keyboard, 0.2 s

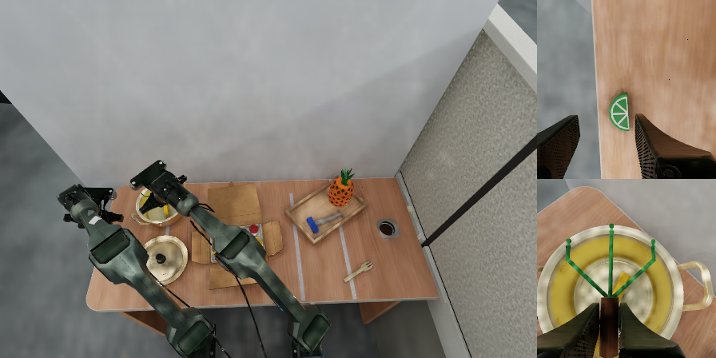R -346 876 520, -37 87 34, 67 -1 74, 14. L -546 937 448, -11 99 9, 99 11 5, 45. Camera 1001, 0 83 56, 100 0 0

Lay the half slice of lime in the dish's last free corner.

R> a5 f21 w2 q1 x5
